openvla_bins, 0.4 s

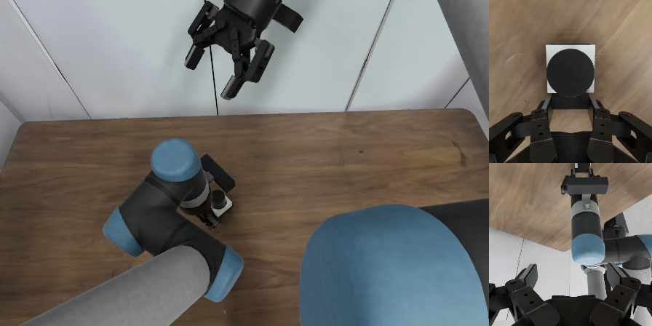R -58 -134 502, -53 77 35, 68 63 -38, 85. L -99 129 766, 5 47 88, 68 63 -38, 42. Camera 756, 0 -51 -86

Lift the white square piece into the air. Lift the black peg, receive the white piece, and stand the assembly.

128 128 128 128 128 128 254 128 128 129 128 128 128 6
